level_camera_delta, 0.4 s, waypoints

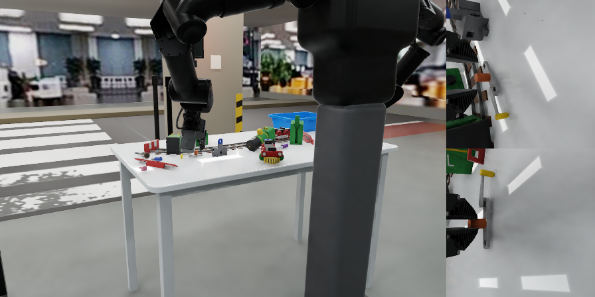R 480 311 1444, -70 71 -8, 16 5 -99, 12. L -107 295 1270, -1 69 72, -99 -10 8, 33. Camera 344, 0 23 97, 100 0 0

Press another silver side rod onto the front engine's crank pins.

R500500500500500500488 L498521527500500500499
